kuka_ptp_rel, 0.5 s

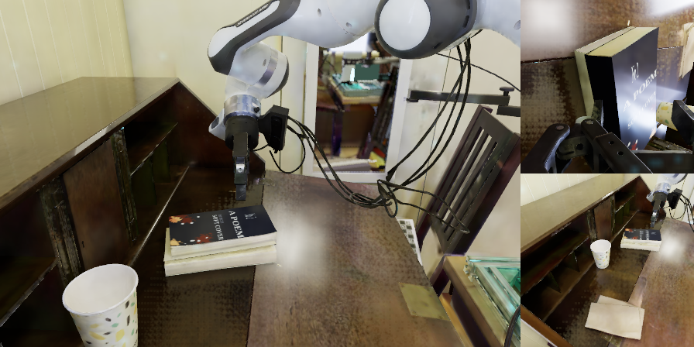R joints -38 55 -8 -64 39 75 -56, 537 -286 84, -6 80 -59, -7 59 80, 67. Camera 443 396 428, 7 -91 -41, -100 -8 0

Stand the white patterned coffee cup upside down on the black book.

PTP_REL {A1 0.07, A2 0.08, A3 0.09, A4 0.03, A5 -0.22, A6 0.02, A7 0.10}
GRIP(65.9)
